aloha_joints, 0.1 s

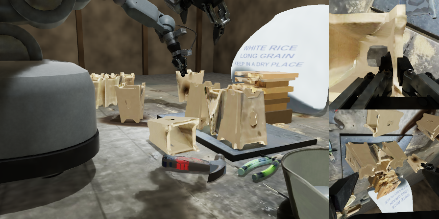R joints 1 -17 -80 121 -96 15 24, 259 -273 339, 36 62 -69, -36 78 51, 99. L joints 10 -45 39 -41 -17 7 55, 588 389 162, 24 -33 -91, -88 -46 -6, 7. Camera -80 -835 298, 40 89 -21, 91 -41 0
[0.180, -0.785, 0.678, -0.710, -0.300, 0.116, 0.967, 0.07, 0.019, -0.302, -1.398, 2.112, -1.677, 0.267, 0.421, 0.97]

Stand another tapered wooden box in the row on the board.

[0.182, -0.782, 0.677, -0.718, -0.302, 0.116, 0.966, 0.00, 0.019, -0.302, -1.398, 2.112, -1.677, 0.267, 0.421, 0.98]
